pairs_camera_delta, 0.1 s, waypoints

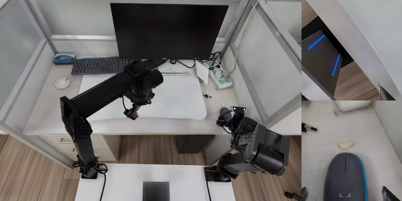R 429 87 914, 11 -46 88, 99 11 -7, 80. L -47 45 749, -7 55 83, 54 -68 49, 87. Camera 847, 2 -55 -83

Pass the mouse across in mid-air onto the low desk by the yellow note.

R: position x=-5 y=+6 z=-38 rotation rx=-2.4 ry=-1.0 rz=+0.8 grip=+1 | L: position x=+0 y=+1 z=+0 rotation rx=+0.1 ry=+0.3 rz=-0.2 grip=+1
